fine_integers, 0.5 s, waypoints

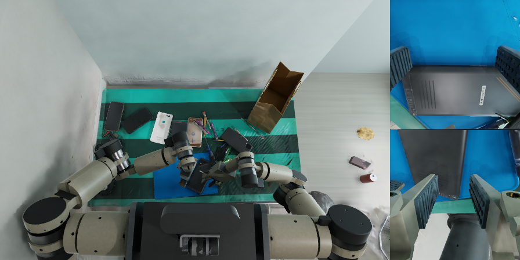R 186 -49 46, -22 41 -89, -36 -88 -32, 31. L 230 38 21, 0 0 -100, 91 -41 0, 76. Camera 72 13 1226, 30 0 -95, 2 -100 1
18626,-4873,4612,-26945,4438,4099,3145,22977,3814,2118,-26392,-17012,16,7560

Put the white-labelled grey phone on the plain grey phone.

18398,-4277,3848,-26950,4409,4104,2976,22974,3758,1420,-26467,-16903,20,7560
